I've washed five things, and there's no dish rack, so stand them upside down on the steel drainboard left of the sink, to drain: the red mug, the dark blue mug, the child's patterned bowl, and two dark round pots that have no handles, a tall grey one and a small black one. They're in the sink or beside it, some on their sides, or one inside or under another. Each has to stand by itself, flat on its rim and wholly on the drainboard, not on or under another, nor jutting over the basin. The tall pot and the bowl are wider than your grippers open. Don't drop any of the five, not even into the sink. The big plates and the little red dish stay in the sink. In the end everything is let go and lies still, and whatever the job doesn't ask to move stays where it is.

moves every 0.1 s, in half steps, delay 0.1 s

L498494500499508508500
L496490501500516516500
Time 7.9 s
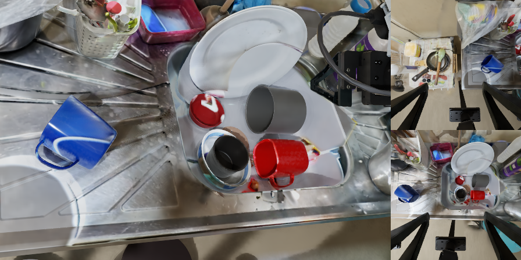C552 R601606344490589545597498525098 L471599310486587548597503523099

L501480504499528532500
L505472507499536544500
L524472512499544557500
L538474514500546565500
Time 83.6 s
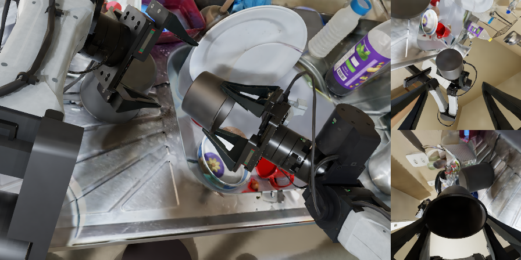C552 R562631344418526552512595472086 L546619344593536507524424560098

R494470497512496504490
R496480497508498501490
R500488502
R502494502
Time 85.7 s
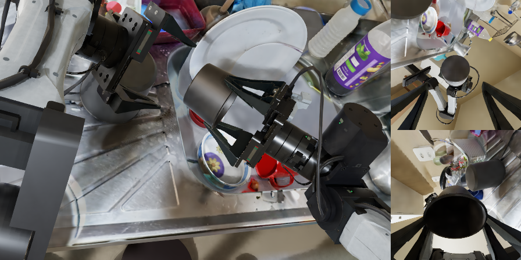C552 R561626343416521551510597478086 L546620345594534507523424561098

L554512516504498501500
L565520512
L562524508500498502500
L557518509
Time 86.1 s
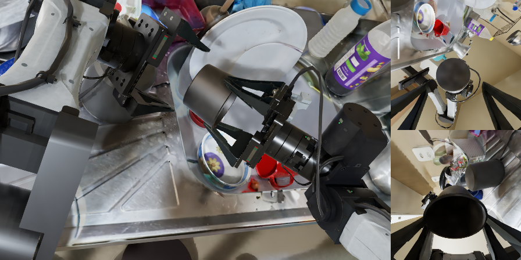C552 R561626343416521550511597478086 L553622345594533506523424560098

L545516509502498502500
L536516506
L523512506502498502500
L517510505
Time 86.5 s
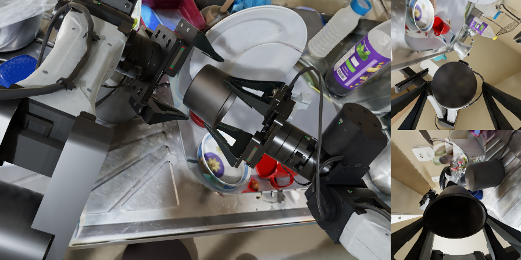C552 R561626343416521550511597478086 L559624345594533504524424560098

L513506506
L513504506
L514504504
L514506504
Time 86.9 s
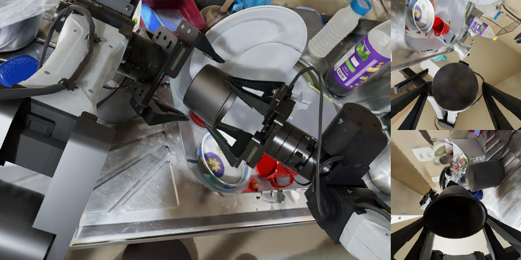C552 R561626343416521551511597478086 L559625345594533505524424560098

L510506504500498502460
L506504503500498502460
L501502504500498500460
L500502502500500502460
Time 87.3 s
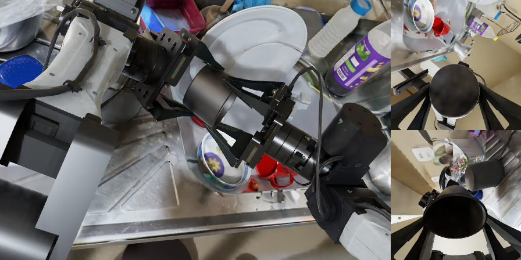C552 R561626343416521550511597477086 L561625345594534505524424560077

L500502502500500502460
L500502502500500502460
hold
hold
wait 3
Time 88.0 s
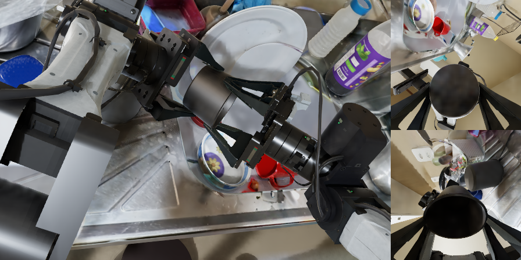C552 R561626343416522551511597477086 L561625345594534505524424560077

hold
hold
hold
hold
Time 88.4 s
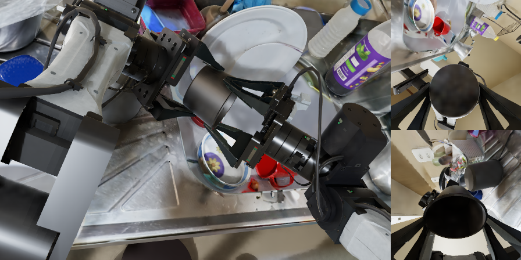C552 R561627343417522551511597477086 L561625345594534504524424561077

R496500497500498500514
R497502495498496500513
R504512486494496497512
R512520476488494496500 L501490496
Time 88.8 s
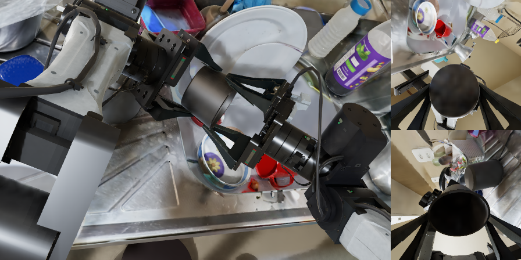C552 R561626343417522551511597477097 L561627346593536506525425562077

R537528467486502488500 L501490496
R562538463483512481500 L501492494
R581548476481526465500 L493500495504504503490
R585556487479536452500 L484510496505502509490
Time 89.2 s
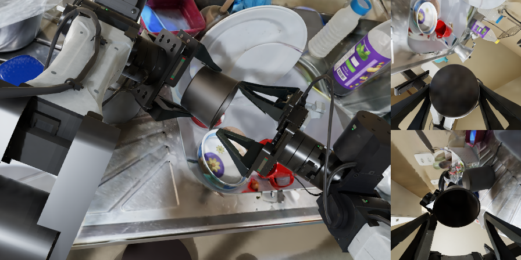C552 R568627341421526556515596477097 L560627346593537506526426562077

R583572513475538439460 L468518499516500525490
R586592532470540433460 L453524501526500540490
R581622551459532427460 L436520492538498556490
R573642562451526424477 L424514484548496568490
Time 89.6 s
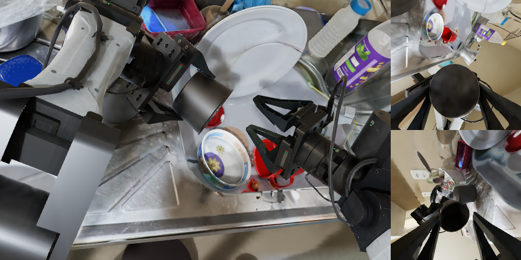C552 R580631345441544568534590471054 L558631345587548508536426556077

R563662562441516424487 L415506462557496576490
R554662555439508426500 L409494445563498579490
R551656546434500427500 L406500443565498579490
R548654540428496428500 L408514451562498581490
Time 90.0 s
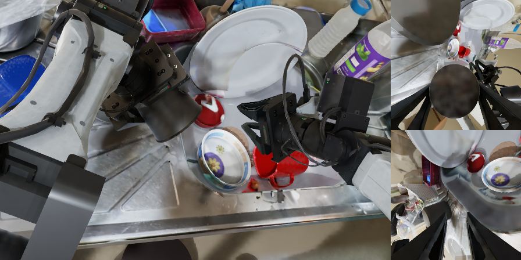C552 R588655358466577554558562447036 L547634339565573523562432540077

R545654525419490433500 L404528477562496581490
R543654509413488436500 L402526507568496581490
R537640496414488444500 L402516542573494580490
R531630485412488452500 L407506563577492579490
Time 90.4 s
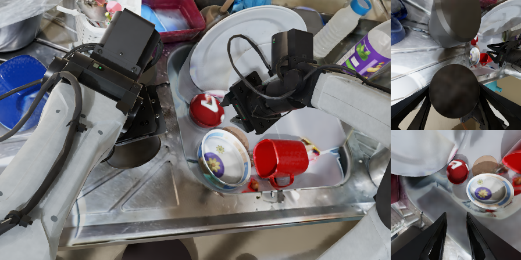C552 R592676372489596527573526437036 L535642330533586540586455525077

R524606473425490462500 L422502571576490572490
R521588467436492470500 L434500571574490568490
R522562449449494478500 L457508558563492552490
R521546445458496481500 L473516546552494541490
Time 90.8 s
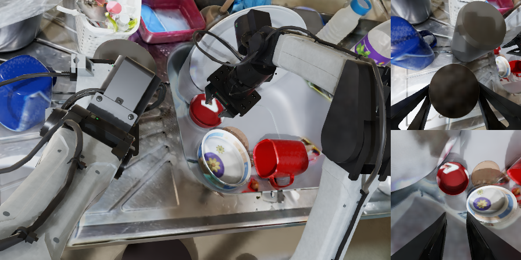C552 R592690381502600507578503438036 L526652333503580560598485515077

R520534436464498484500 L483530532537494524490
R518532434466498487500 L489542519524494516490
R516534434467500489500 L490530515519494507490
R516534434467500489500 L492516513516494504490
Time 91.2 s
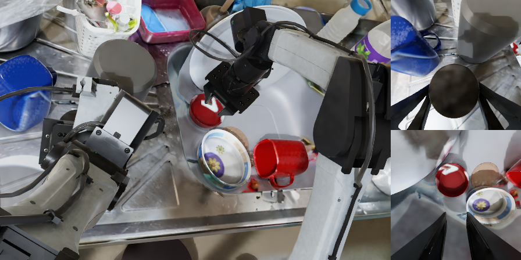C552 R593691381504600504579500438036 L524662334493575566599498512077

R516534436467500489500 L492498515516494500490
R516534436467500489500 L493498509512496502490
R515530440471500489500 L491498505510496502490
R512516451477500492500 L491498505510496502490
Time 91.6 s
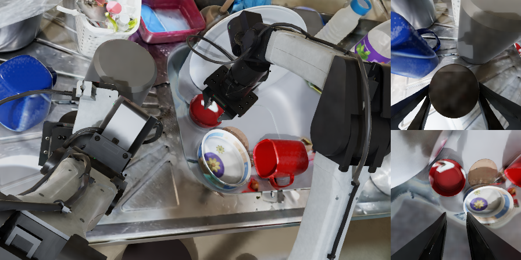C552 R594694378506600498579494439036 L524664336492573568599499513077

R507504465484500496500 L491498505510494502490
R506502473488500496500 L491498503510494502490
R503502482492500499500 L491498503510494502490
R502502488 L491496503508496499490
